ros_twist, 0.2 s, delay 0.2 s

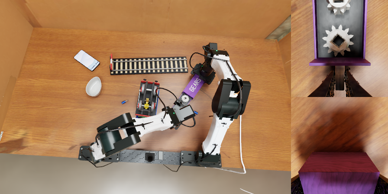R 440 -272 27, 1 0 -100, -55 -83 -1, 70. L 203 -111 28, 25 -17 -95, -56 -83 0, 10. Camera 28 31 901, 31 1 -95, 5 -100 1

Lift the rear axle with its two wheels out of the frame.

right_twist: {linear: {x: -0.002, y: 0.002, z: 0.000}, angular: {x: 0.02, y: 0.02, z: 0.00}}
right_gripper: {position: 0.089}
left_twist: {linear: {x: -0.002, y: -0.001, z: -0.001}, angular: {x: 0.02, y: 0.00, z: -0.01}}
left_gripper: {position: 0.063}
